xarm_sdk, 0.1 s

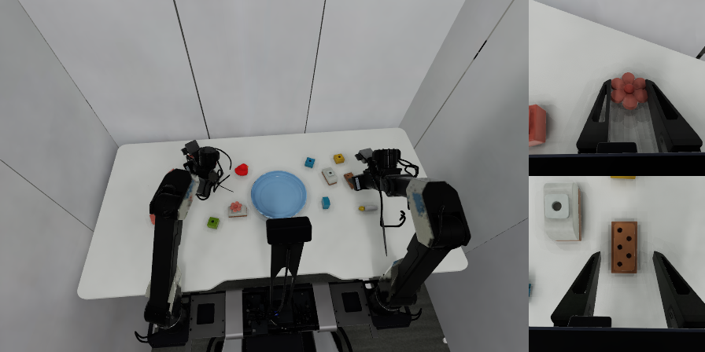R 379 -311 49, 63 16 -76, 24 -97 0, 54. L 545 286 23, 82 46 -34, 49 -87 1, 37. Camera -151 44 878, 56 -3 -83, -7 -100 -1
right.set_servo_cartesian([379.1, -310.8, 48.9, 179.8, -40.2, 14.2])
right.set_gripper_position(476)
left.set_servo_cartesian([545.0, 286.4, 22.9, 178.7, -69.9, 30.7])
left.set_gripper_position(323)

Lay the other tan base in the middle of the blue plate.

right.set_servo_cartesian([387.1, -308.2, 31.3, 179.9, -39.8, 13.9])
right.set_gripper_position(480)
left.set_servo_cartesian([545.0, 286.4, 22.9, 178.8, -69.9, 30.7])
left.set_gripper_position(198)
